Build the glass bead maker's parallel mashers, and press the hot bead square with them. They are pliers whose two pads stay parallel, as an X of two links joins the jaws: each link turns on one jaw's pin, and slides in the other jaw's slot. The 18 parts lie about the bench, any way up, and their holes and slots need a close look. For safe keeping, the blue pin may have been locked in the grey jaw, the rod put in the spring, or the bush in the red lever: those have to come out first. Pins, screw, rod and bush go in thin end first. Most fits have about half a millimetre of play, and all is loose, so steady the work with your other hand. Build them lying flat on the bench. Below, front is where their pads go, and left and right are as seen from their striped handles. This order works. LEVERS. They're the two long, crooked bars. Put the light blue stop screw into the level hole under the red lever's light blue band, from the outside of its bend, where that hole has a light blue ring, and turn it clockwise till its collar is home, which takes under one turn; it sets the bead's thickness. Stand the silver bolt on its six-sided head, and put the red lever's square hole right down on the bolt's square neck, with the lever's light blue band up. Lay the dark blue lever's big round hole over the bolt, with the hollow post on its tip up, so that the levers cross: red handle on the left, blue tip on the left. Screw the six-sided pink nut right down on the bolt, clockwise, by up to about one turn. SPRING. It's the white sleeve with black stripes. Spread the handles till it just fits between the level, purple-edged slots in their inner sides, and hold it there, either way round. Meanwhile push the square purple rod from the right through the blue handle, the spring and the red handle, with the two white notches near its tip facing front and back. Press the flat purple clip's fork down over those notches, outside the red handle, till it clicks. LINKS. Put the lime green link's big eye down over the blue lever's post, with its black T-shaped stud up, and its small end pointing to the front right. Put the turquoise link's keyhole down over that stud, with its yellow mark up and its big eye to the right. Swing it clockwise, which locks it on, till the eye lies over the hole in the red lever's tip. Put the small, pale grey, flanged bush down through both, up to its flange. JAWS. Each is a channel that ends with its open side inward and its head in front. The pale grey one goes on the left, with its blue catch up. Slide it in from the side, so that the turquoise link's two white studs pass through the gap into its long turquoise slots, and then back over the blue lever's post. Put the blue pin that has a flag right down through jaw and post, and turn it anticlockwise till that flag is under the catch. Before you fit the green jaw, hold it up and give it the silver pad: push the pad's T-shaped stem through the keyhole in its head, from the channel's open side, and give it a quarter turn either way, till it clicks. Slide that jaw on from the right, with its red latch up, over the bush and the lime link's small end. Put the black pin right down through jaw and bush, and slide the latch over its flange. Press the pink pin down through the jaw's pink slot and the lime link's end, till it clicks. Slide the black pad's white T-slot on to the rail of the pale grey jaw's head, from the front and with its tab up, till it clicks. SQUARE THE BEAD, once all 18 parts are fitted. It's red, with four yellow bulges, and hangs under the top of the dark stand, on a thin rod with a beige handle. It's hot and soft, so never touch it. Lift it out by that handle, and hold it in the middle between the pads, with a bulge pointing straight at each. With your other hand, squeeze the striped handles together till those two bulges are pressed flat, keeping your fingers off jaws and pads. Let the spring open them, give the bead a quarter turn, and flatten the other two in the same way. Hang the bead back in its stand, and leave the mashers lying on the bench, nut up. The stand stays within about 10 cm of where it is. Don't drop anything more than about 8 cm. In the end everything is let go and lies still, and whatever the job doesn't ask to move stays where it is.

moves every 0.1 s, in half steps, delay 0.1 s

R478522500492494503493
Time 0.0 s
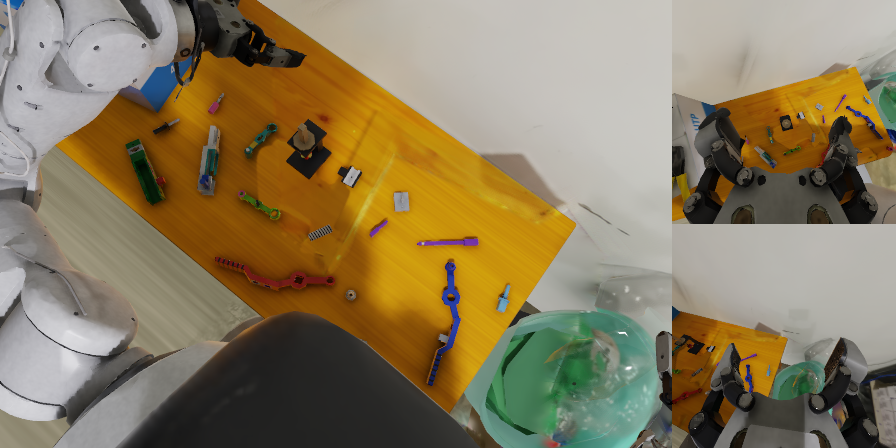C575 R612641250536525590592502462121e562679143 L480637357565559547559500419121e380646302

R457544500483488504493
R468532500489490502500
R468532500489490502490
R456546498483486504491
R447554500482484505494
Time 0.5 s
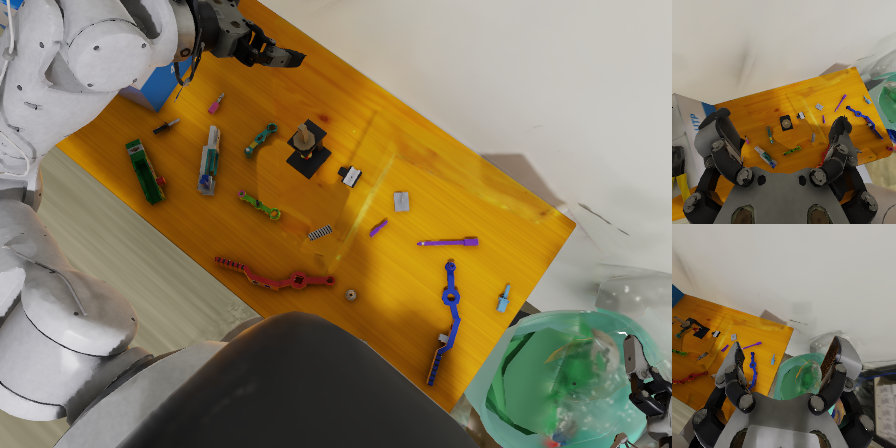C575 R604650250527535590595501470109e560679141 L480637357565559547559500419121e380646302

R468534500488490503500
R467536501488490503491
R457548500483486504491e501478473
R447556500481484503494e503472469
R467536498487490502500
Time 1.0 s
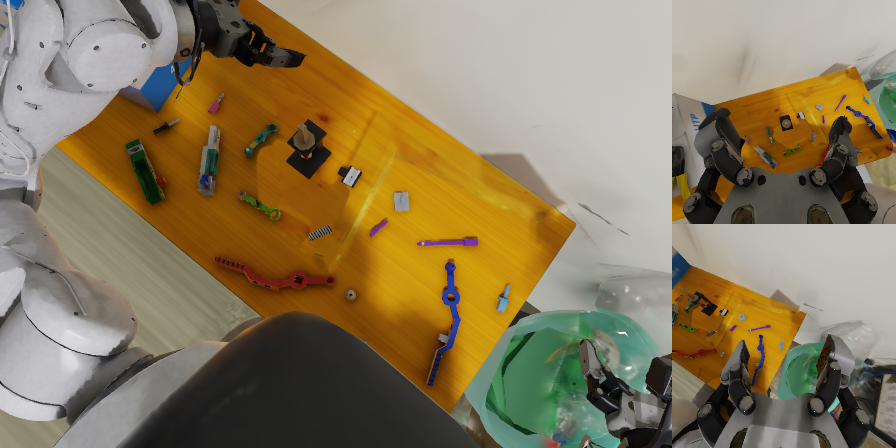C575 R593661250516547587598501481098e560676137 L480637357565559547559500419121e380646302

R464536500487490502491
R454548500484486501491
R446556498479484502494
R466536499487490502500e513468479
R466534499488490501490e517462479
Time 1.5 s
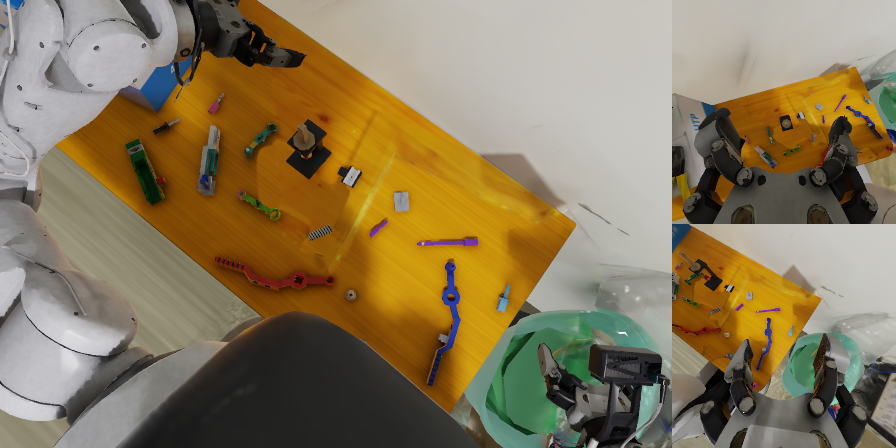C575 R583671249506559581600501491089e561672134 L480637357565559547559500419121e380646302

R456550496483486499491
R446558498479484502494
R466536499486490500500
R468534500487490499491
R458544499484486498491
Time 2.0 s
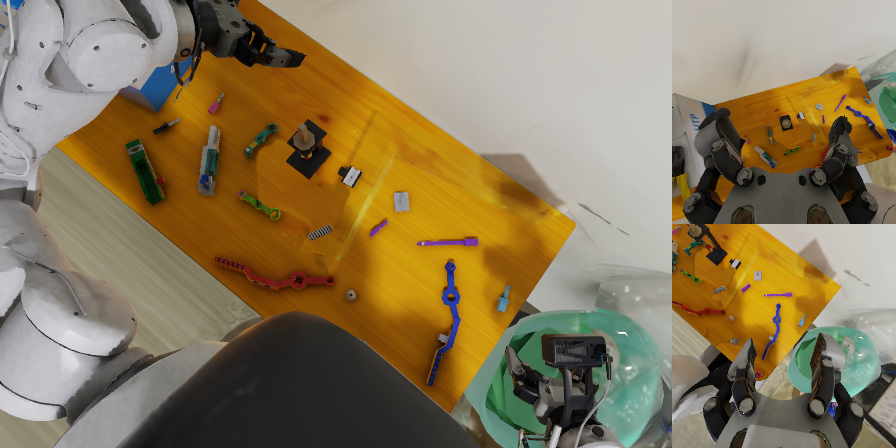C575 R573681249498569573600501501078e565665131 L480637357565559547559500419121e380646302

R447554500482482498494e537454504
R466532499489490498500e528462503
R468534495486490497490
R456544498483486497491
R448552498481484496494
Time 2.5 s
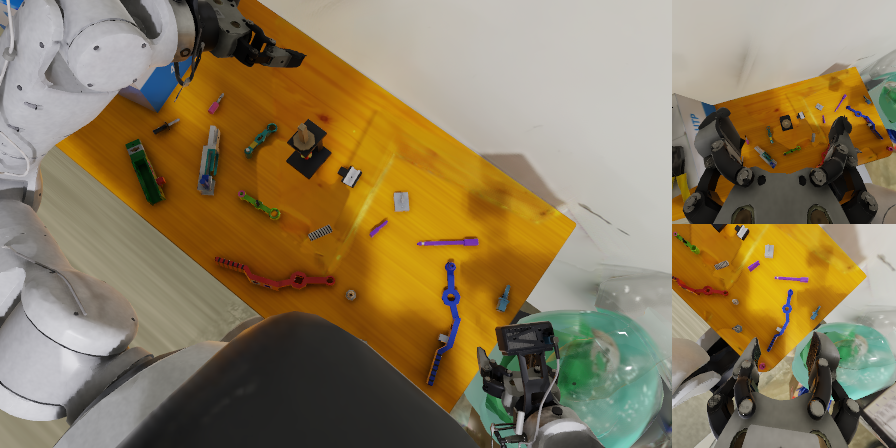C575 R563692249492578562599501512065e571659133 L480637357565559547559500419121e380646302

R467530501489490498500
R466530503490488499491
R460544501485486496491e511526541
R446550502483484497494e511530548
R467530501489490498500
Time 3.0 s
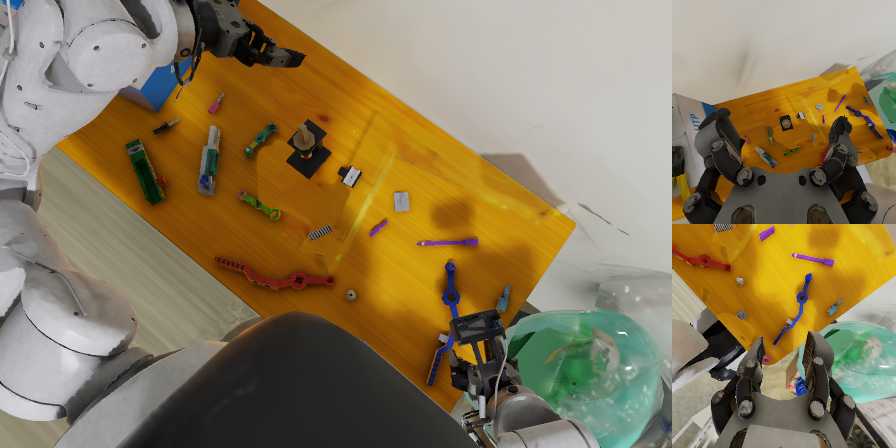C575 R552703248488586550597500524054e574663142 L480637357565559547559500419121e380646302

R465530502489490498495
R458544499484488494495
R443552502483484497500e508522555
R463532503490490499500e519494535
R469532501489488495495
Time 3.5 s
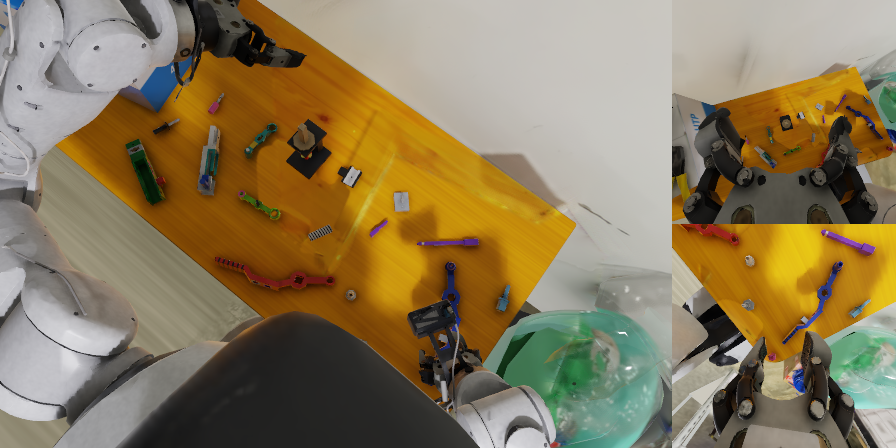C575 R542714248486592537594501533049e575670153 L480637357565559547559500419121e380646302

R460544498486486493495
R444552499484484494500
R464532500489490495500e511500545
R464532500489490495495e516492549
R464544500486486490495
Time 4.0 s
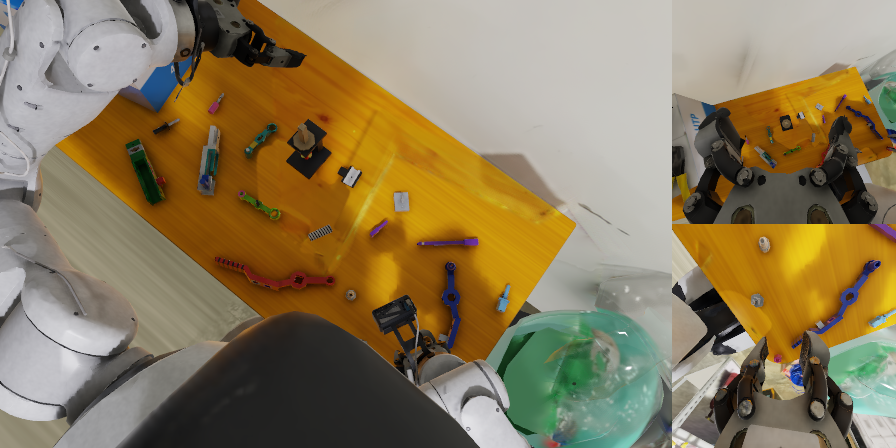C575 R533723247488596525590500543044e575674164 L480637357565559547559500419121e380646302

R447552500483482492500
R467532501489488495500e515484558
R471532500490490492500e508486559
R467540501488488489500
R460540498487486492500
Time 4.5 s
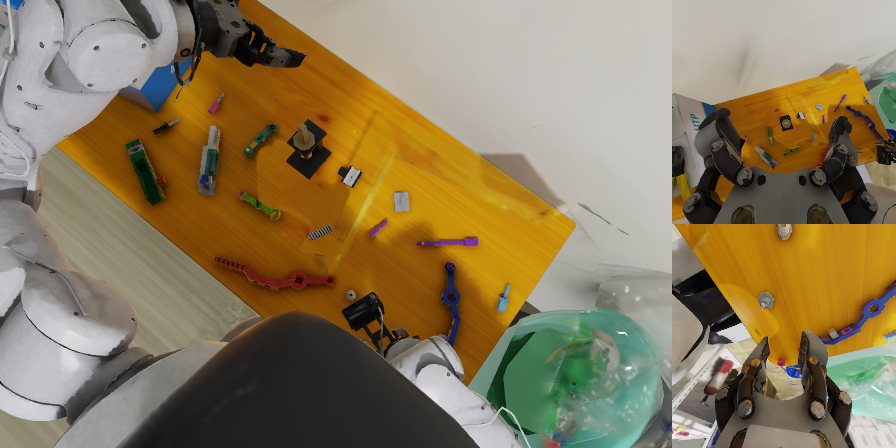C575 R523734247493599513585500552041e577672179 L480637357565559547559500419121e380646302

R468534500488488493500
R483520499492494496500e503482544
R488514501495496496500
R489516502497494495500
R484518498495494496500
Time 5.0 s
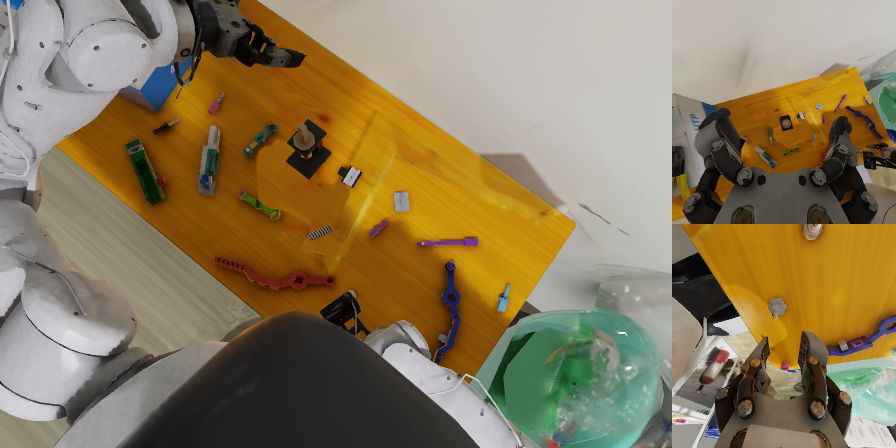C575 R517740247496600505581500558041e575671191 L480637357565559547559500419121e380646302

R487514499496496498500e502476539
R489512498496496498500e509466542
R498508504498494494500
R494508502
R493510500496498498500
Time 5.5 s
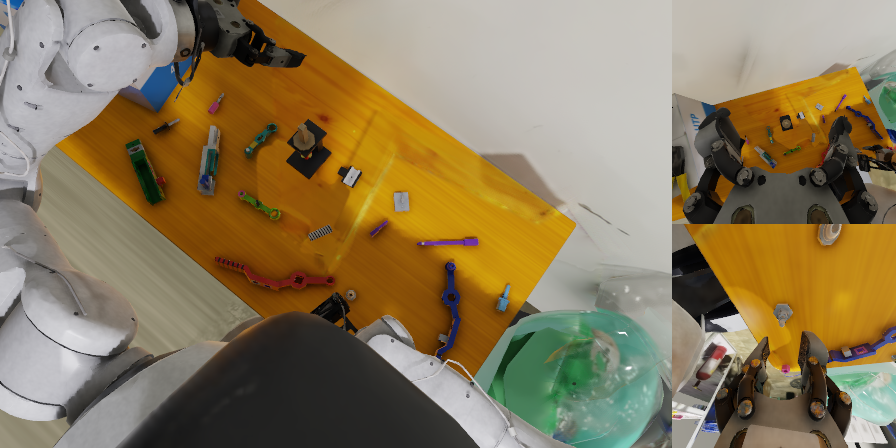C575 R514743247499600502579500561041e575668199 L480637357565559547559500419121e380646302

R493510500e502472535
R494506499e506462537
R507502503
R506502501
R500500500
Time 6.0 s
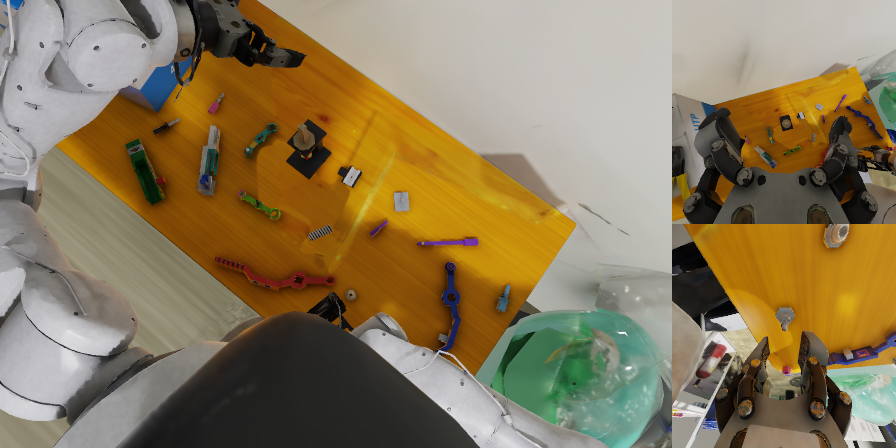C575 R513745247499600500579500562041e575664204 L480637357565559547559500419121e380646302

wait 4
R498516501500498500493
R497532499501498497493
R498538497501498497491e493494519
R496534498500498500494e496488522
R506520501
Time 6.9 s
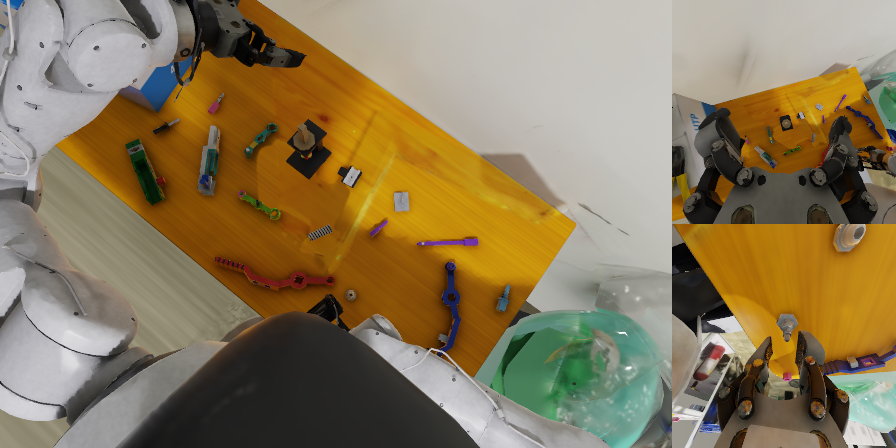C575 R512750247500600501578500563032e574664206 L480637357565559547559500419121e380646302

R504516499
R501516502
R500518500e496492515
R499510498e498486518
R503508501499500498495
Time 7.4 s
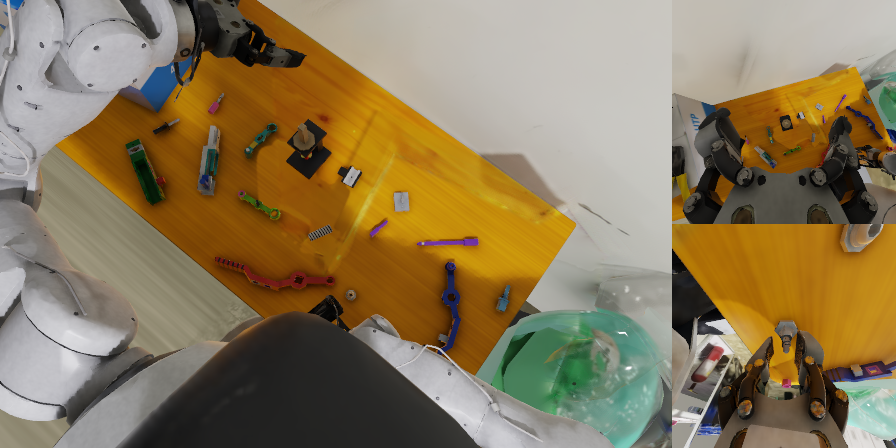C575 R512755247500600501578500563030e573663208 L480637357565559547559500419121e380646302

R501510502500500500495
R500512500
R502514499
R502510499e497494509
R500506500499500498480e498492511
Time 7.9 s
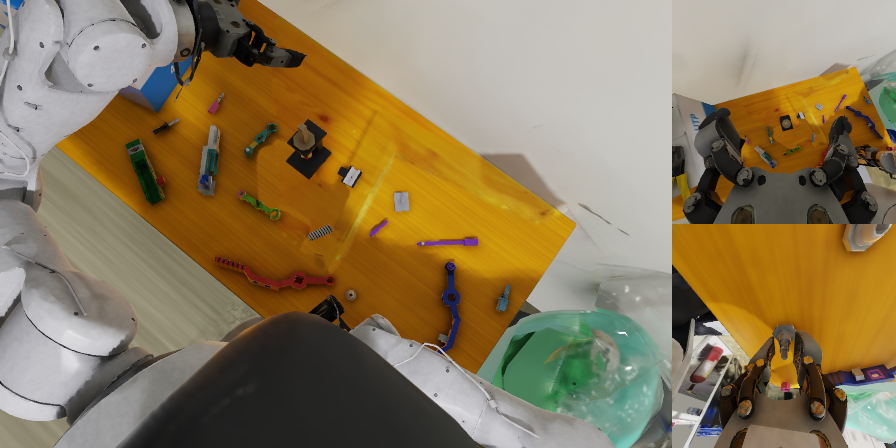C575 R512757247500600501578500563026e573663209 L480637357565559547559500419121e380646302

R501500502501500497480
R500500500500500500487
R500500500500500500487
R502500499500500500487
hold
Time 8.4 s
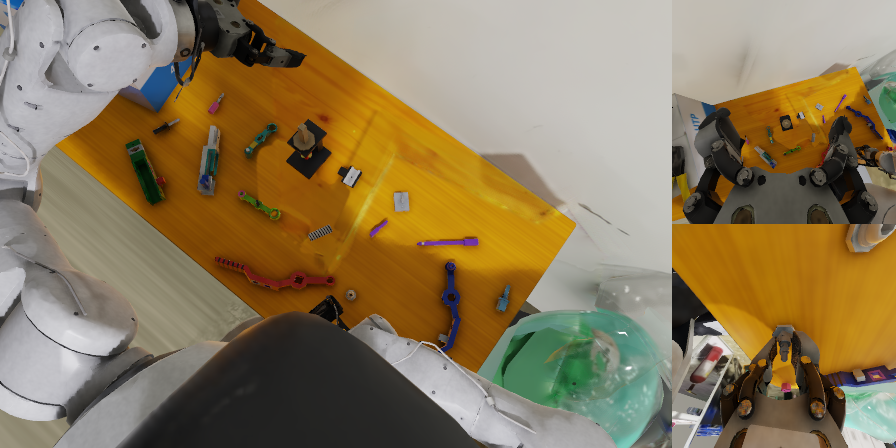C575 R512758247500600500578499563019e572662211 L480637357565559547559500419121e380646302

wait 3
R501500502500500500514
R501500502500500500508
R500500500500500500505
hold
hold
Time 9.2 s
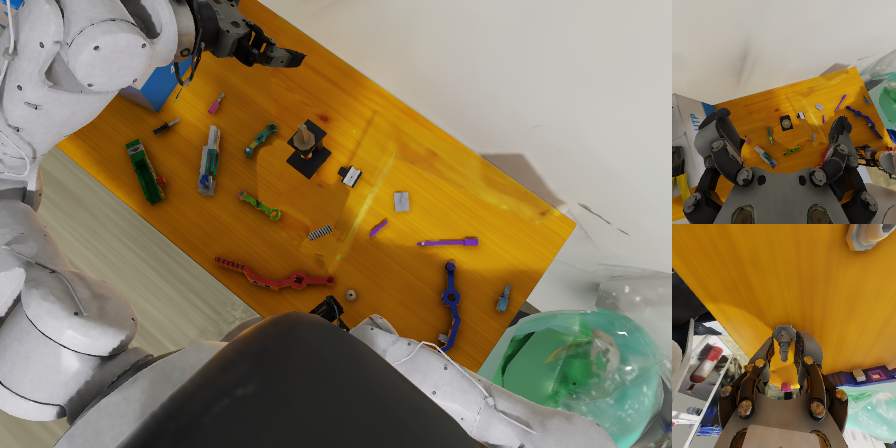C575 R512758247500600500578499563027e572662211 L480637357565559547559500419121e380646302

hold
R500486500500500500504
R500470500
R499458503
R498456504
R498454504
R498452501e511462512
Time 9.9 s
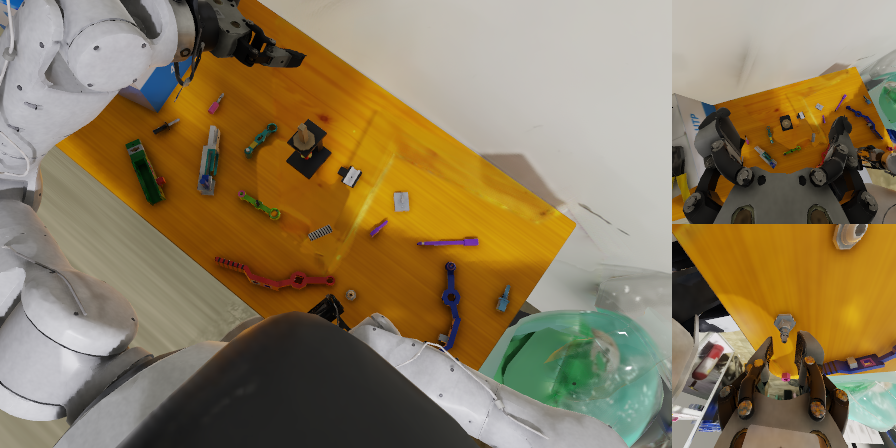C575 R512750247501600500578499563030e574658211 L480637357565559547559500419121e380646302

R498470501e508470512
R502490503
hold
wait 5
R498502497504514502500
R498502497511530505500
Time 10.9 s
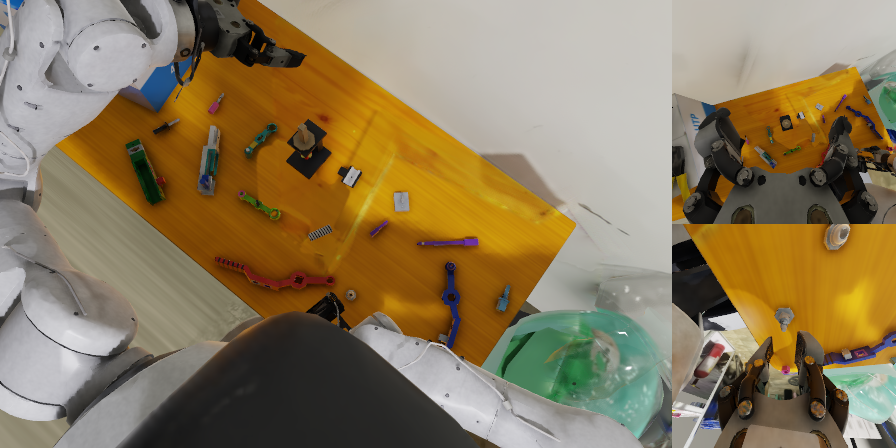C575 R512745247500600501579499561030e576654211 L480637357565559547559500419121e380646302

R501502494512536507506
R500500493511534505506
R500500493511534505506
R498500494512534507500
R501502494511536505500
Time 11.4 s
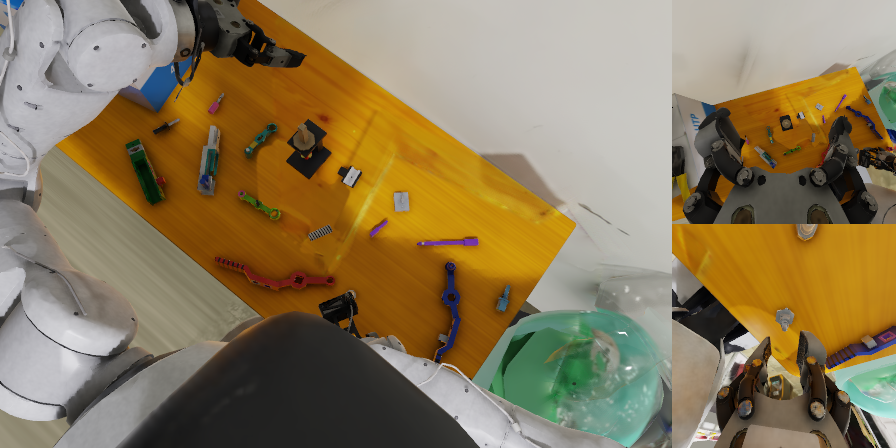C575 R512745246498599512594498534037e578659204 L480637357565559547559500419121e380646302

R501502494511536505500
R499500496505520504500
R499500496e499514481
Re499510488
hold
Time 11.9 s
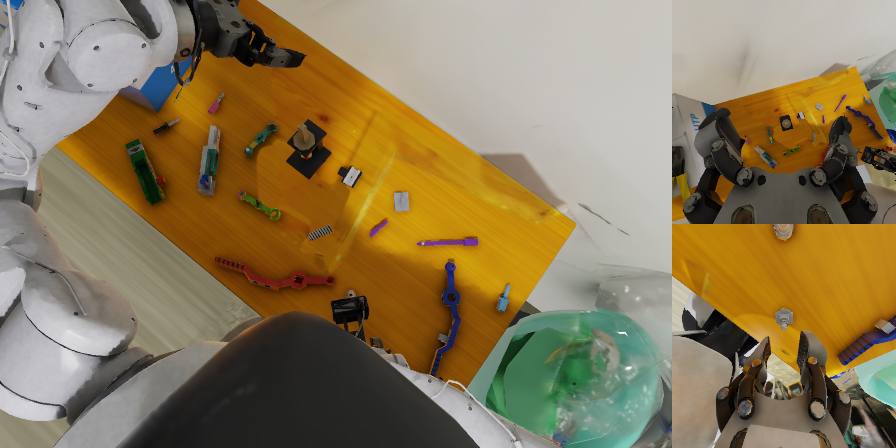C575 R512745245498598518599499516038e579663197 L480637357565559547559500419121e380646302

hold
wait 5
R499516503501500502495
R496530505501500502495
R498536504498500501493
R496532505498498501495
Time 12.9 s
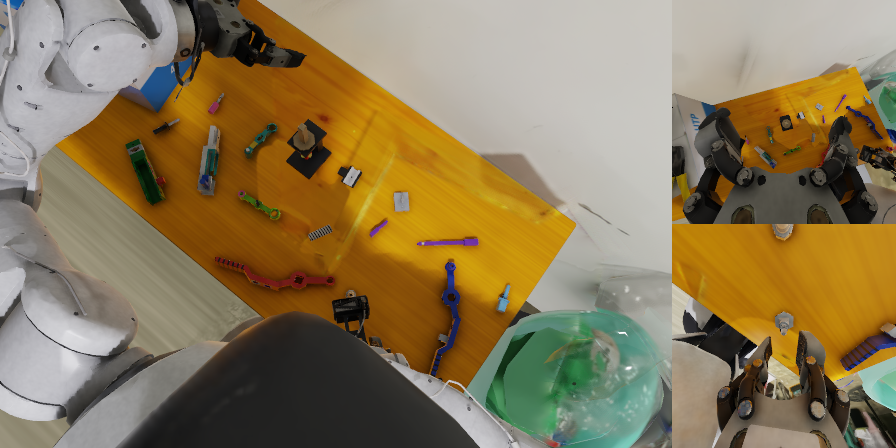C575 R512749246497598518599500516033e578666196 L480637357565559547559500419121e380646302

R497522502e487526487
R497518499e487526485
R497518499
R499516503
R499508503
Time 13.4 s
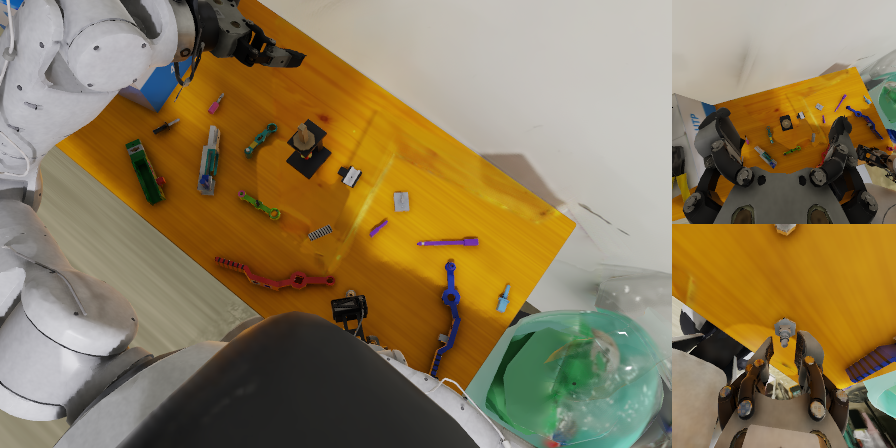C575 R512754246497598517599500516030e576670193 L480637357565559547559500419121e380646302

R498508504500500500494e491516489
R498510504500500500495e489520488
R497514499
R498514501
R499510503
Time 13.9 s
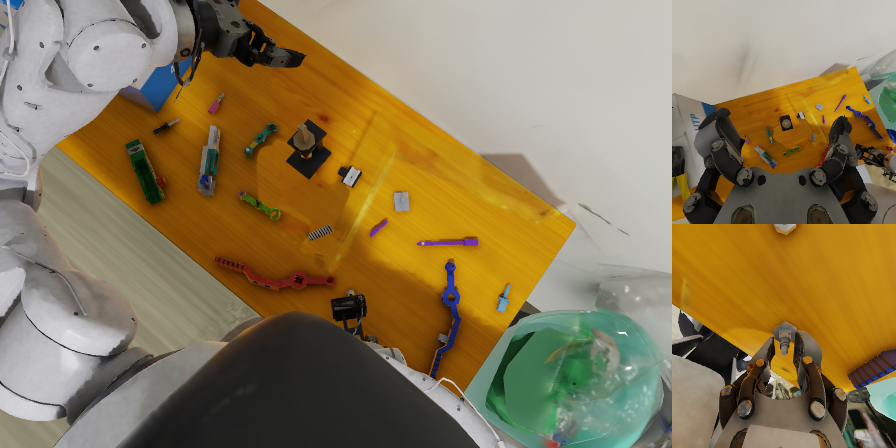C575 R512757247497599517599500516026e574673192 L480637357565559547559500419121e380646302

R498502504502500499480
R498500504502500499480e496508493
R497500502500500500490e496508493
R497500499499500503491
R500500500500500500491
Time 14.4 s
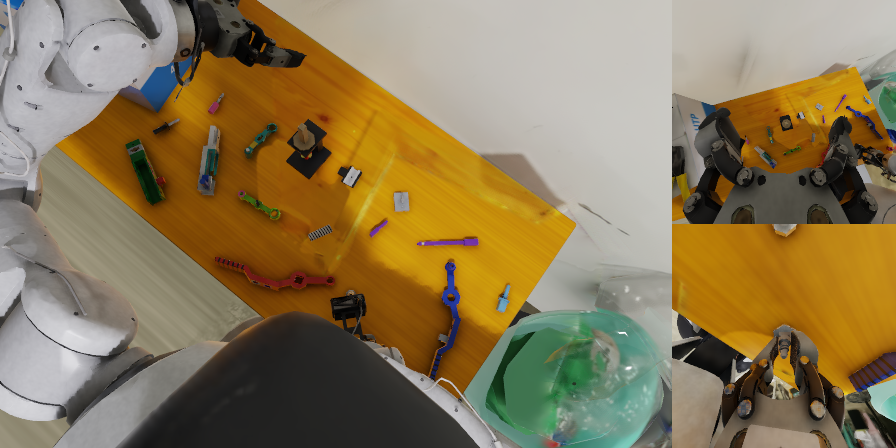C575 R512758247497598517599500516016e573674191 L480637357565559547559500419121e380646302

R502500499500500500491
hold
hold
hold
hold
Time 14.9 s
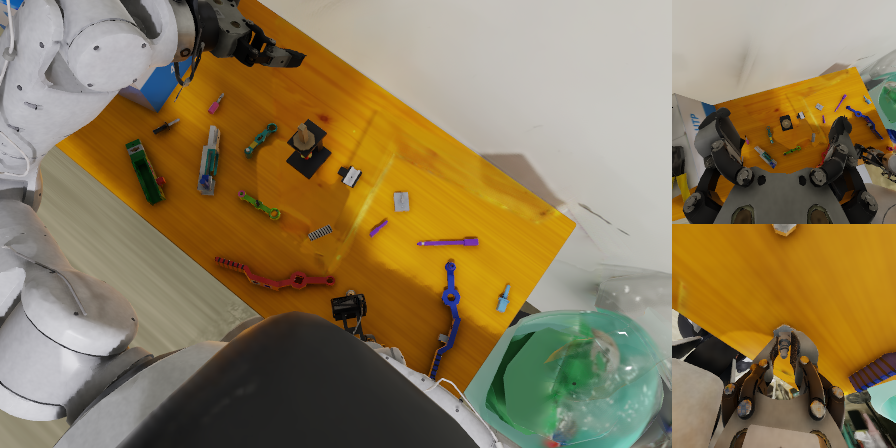C575 R512758247497598517599500516016e573674191 L480637357565559547559500419121e380646302

R503474505
R506448508500502500490
R525460537502508499490
R540486555503512501490
R544498562500514500490e493506504
R544500562500514500490e491508508
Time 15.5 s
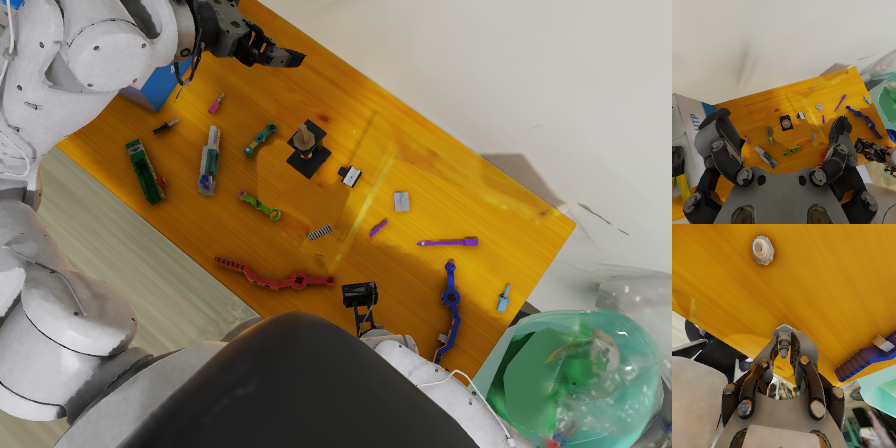C575 R517751254498599517599500510016e575672193 L480637357565559547559500419121e380646302

R539502558501514502490
R533502550501512502490
R525500541501510502490
R519506533500508500490
R515510526
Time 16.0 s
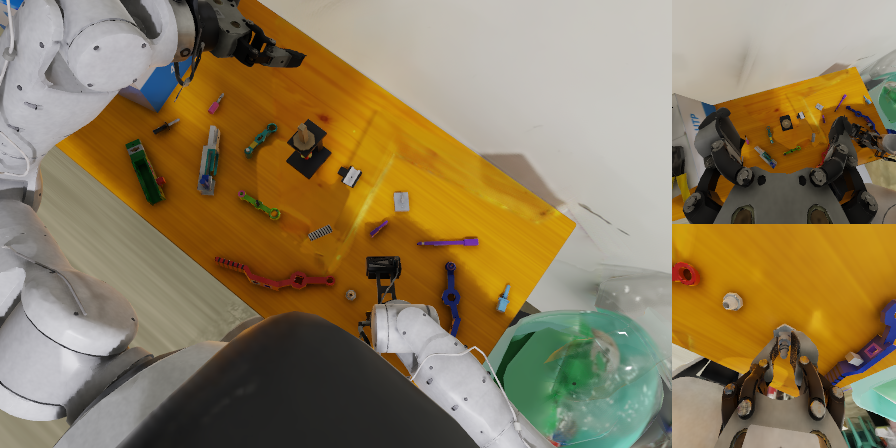C575 R526752265499599517600501500016e573673195 L480637357565559547559500419121e380646302

R512510521501504502490
R509508518
R507508514
R502504511
R499506506
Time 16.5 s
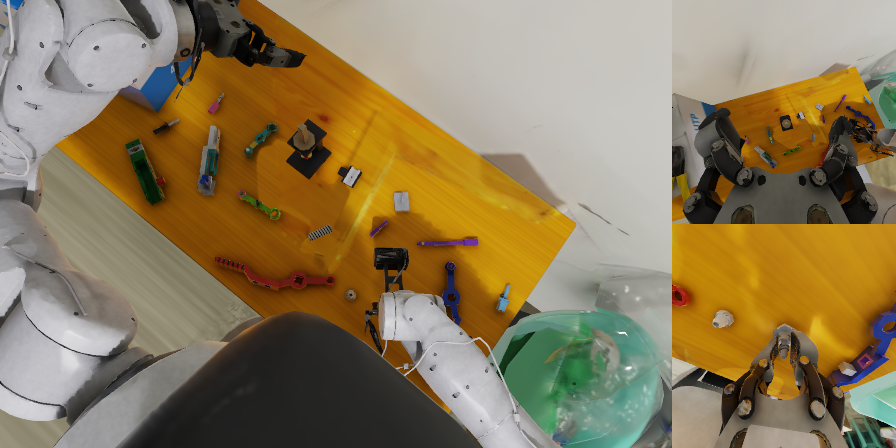C575 R529755269499599517600502498016e572673197 L480637357565559547559500419121e380646302

R497508502
R497510502
R498512501
R498510501
R497506499
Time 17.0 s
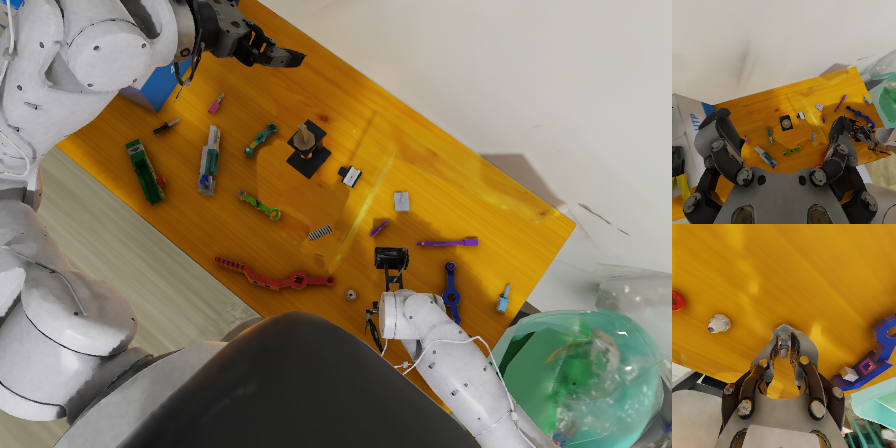C575 R529757270499598517600502497016e571674197 L480637357565559547559500419121e380646302

R496502501
hold
hold
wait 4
R500500500500502500514
R498500501
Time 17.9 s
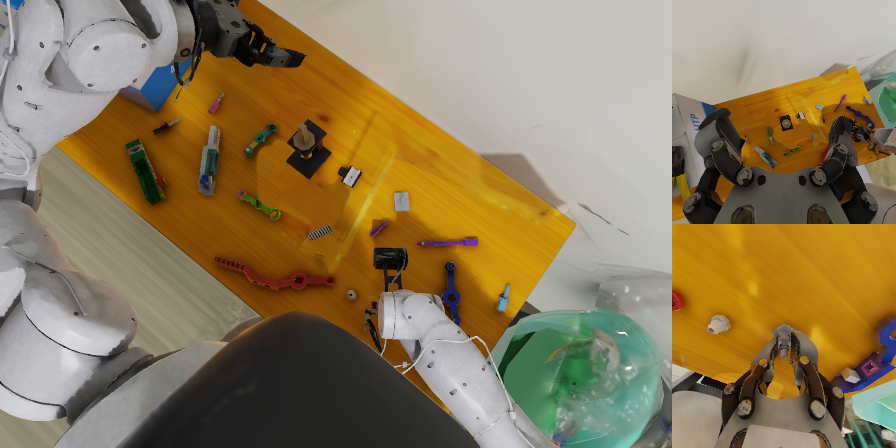C575 R529757270499598517600502497017e571674197 L480637357565559547559500419121e380646302

R498496501500500500513
R500492500500500500505
R501468494
R503448491
R524438496500504500500
